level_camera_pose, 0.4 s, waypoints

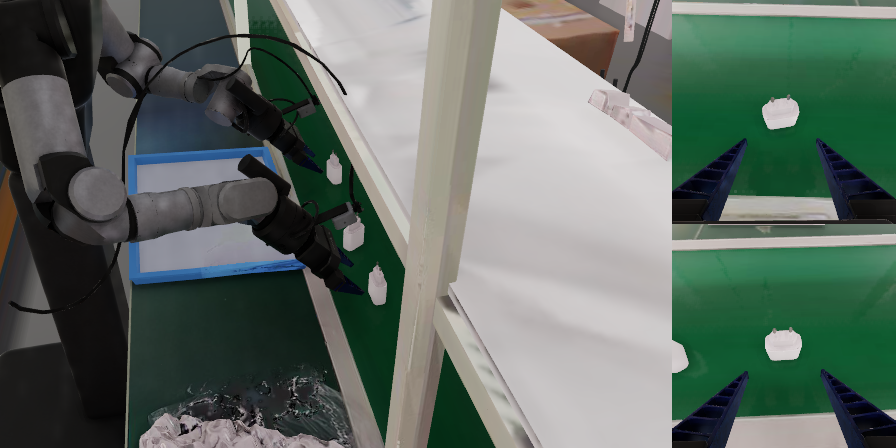R 44 789 940, 72 67 16, 22 0 -98, 83. L -42 788 1381, 72 67 18, 26 -1 -97, 82. Camera 843, 1 58 82, 100 -1 0
R511697485572567516522500402083 L489697595572567518526499403082

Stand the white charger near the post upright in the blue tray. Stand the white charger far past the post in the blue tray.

R515702486572567517523500403084 L494701597572567519525500403083
